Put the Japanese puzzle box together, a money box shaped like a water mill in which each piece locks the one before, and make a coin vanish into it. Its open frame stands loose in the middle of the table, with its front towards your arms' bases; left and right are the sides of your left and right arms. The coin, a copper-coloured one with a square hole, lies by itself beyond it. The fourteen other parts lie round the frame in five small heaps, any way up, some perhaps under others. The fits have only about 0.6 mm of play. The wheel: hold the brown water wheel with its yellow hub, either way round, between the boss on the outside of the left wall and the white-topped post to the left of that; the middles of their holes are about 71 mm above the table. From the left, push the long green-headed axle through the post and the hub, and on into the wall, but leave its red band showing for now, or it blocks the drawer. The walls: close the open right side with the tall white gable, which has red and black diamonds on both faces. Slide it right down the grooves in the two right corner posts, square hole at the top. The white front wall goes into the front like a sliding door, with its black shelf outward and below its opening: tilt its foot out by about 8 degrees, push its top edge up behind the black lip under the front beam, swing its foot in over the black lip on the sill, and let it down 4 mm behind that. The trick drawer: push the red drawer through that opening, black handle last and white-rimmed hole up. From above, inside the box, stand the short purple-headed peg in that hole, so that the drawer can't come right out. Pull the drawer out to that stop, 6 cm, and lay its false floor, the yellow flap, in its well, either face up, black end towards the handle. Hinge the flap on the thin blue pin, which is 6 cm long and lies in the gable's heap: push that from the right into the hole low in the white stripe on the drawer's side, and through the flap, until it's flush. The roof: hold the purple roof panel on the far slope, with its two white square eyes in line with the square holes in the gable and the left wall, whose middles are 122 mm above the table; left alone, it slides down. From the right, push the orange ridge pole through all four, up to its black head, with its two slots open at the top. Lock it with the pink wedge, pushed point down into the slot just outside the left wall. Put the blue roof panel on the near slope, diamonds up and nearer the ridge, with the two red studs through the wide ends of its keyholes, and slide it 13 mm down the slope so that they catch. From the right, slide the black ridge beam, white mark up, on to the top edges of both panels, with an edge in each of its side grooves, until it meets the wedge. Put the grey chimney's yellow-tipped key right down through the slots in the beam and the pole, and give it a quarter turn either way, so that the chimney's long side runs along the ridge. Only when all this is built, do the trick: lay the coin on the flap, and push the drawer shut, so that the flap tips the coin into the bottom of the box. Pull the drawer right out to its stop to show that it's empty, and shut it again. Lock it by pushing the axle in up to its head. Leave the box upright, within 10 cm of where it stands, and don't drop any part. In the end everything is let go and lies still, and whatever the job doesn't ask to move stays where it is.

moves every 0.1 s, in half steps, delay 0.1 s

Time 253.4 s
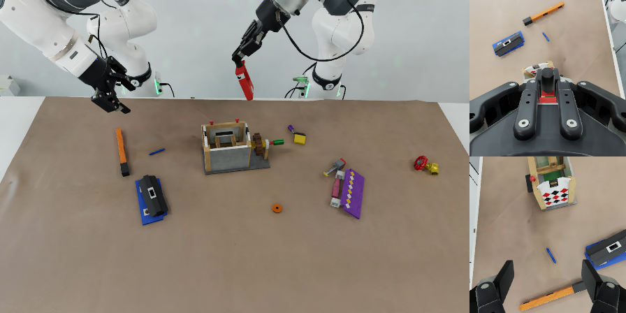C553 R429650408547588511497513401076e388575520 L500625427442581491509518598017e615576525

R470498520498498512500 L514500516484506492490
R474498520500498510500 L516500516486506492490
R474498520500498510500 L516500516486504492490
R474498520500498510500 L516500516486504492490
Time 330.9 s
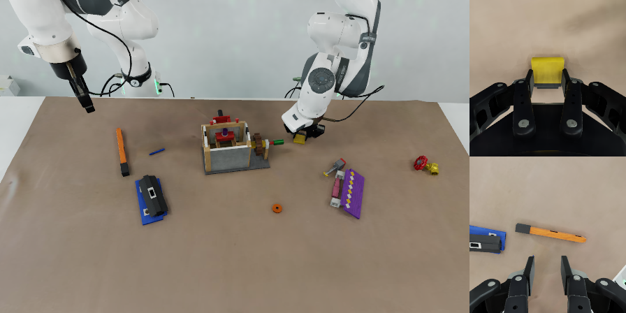C553 R400655408500600501450499587033e398574526 L563712434506596526403500525039e596577506

L492404498498498500490
L488386498496496500490
L472368500496490500490
L456356501494486500490
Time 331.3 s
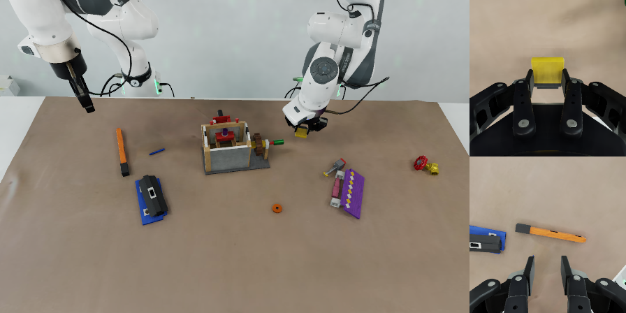C553 R400655408500600501450499587033e398574526 L562699433507596527403500525039e598576511

L432358505496484502490
L414364507496482502490
L394380506498480504490
L382394504498480502490
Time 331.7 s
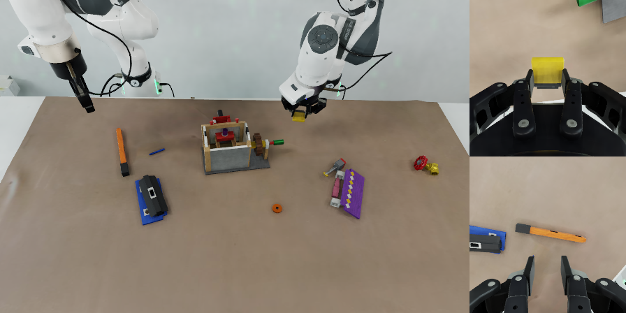C553 R400655408500600501450499587033e398574526 L552678433506597525402502518039e599576517

L382420502500482502490
L386440500500482502490
L390458498502484504490
L390474494504484504490
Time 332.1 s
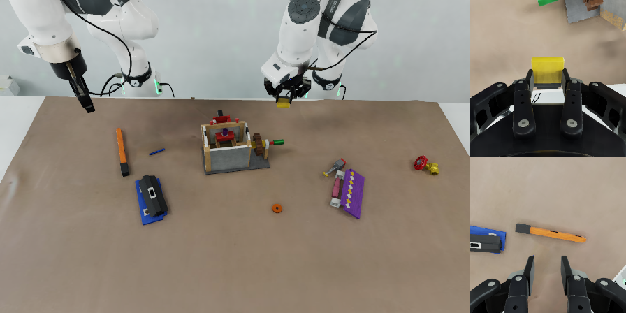C553 R400655408500600501450499587033e398574526 L537667434504597522401502510039e597576517

L390482494506484504490
L388486494506484502490
L386494494506484502490
L384502496504484502490
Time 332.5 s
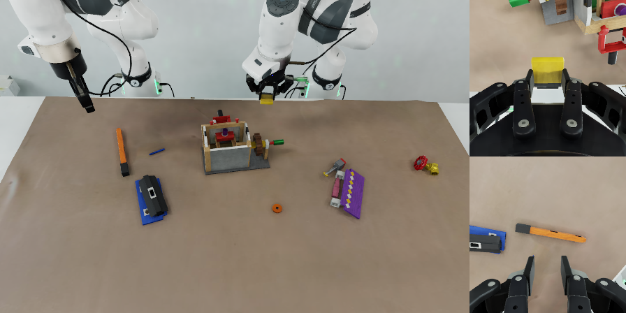C553 R400655408500600501450499587033e398574526 L523665434502597523400502504039e594577511

L384508496504482502490
L386520496504482504490
L386528492502482504490
L390536492502482504490
